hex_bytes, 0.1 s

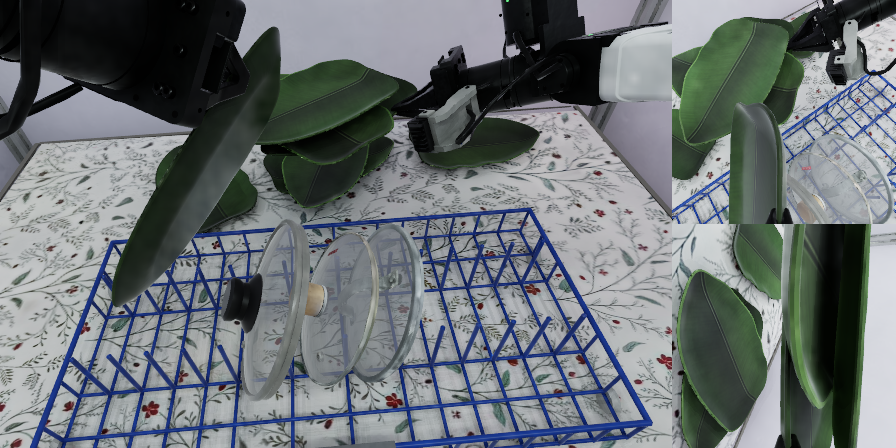R 77 305 498, -85 41 34, -34 -91 25, 2. L -75 136 266, 37 65 67, 85 5 -52, 2. Camera 486, -3 73 69, 100 3 0

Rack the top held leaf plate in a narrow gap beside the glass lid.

800800800800800800FFF7C97D68137F17AF731FFF
